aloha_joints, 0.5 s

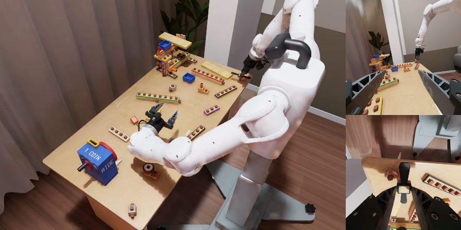R joints 55 -33 -123 -96 -67 -3 -14, 303 -515 61, 31 4 -95, -9 100 2, 30. L joints 42 -53 -13 -50 -74 -42 -74, 454 62 153, 5 -100 8, -98 -6 -17, 77. Camera -79 816 1036, 39 -58 -71, -83 -56 0
[0.739, -0.920, -0.219, -0.871, -1.299, -0.732, -1.290, 0.94, 0.954, -0.582, -2.144, -1.680, -1.173, -0.060, -0.251, 0.38]

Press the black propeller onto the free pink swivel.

[0.739, -0.920, -0.219, -0.871, -1.299, -0.732, -1.290, 0.95, 0.916, -0.595, -2.199, -1.623, -1.414, 0.107, -0.399, 0.00]
